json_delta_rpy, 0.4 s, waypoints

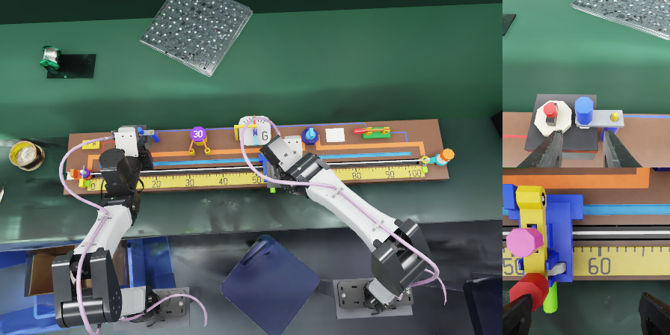R 330 -86 122, 28 0 -96, 0 -100 0, 70. L 443 327 135, 88 -1 -48, -1 -100 0, 25. Camera 81 24 1084, 27 -1 -96, -5 -100 0

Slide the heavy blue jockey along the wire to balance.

{"right": {"position": {"x": 1.7, "y": 0.9, "z": -17.0}, "rotation": {"roll": -0.4, "pitch": 0.2, "yaw": -0.1}}, "left": {"position": {"x": 0.0, "y": 0.0, "z": 0.2}, "rotation": {"roll": 0.0, "pitch": -0.1, "yaw": 0.0}}}
